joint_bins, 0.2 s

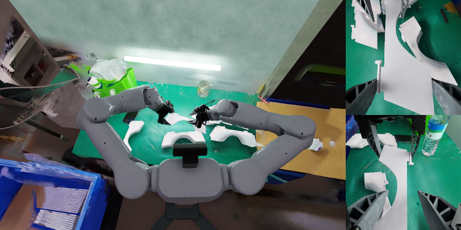R joints 12 -31 -34 -115 73 18 16, 381 -40 166, 22 68 -70, 95 -31 0, 45. L joints 157 54 -131 -95 -55 1 -44, 395 68 136, -8 -48 -88, -94 32 -9, 74. Camera -133 48 1198, 46 1 -89, -2 -100 -2

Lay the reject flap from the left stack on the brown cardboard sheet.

123 122 128 132 128 124 124 149 128 128 128 128 128 128 128 187
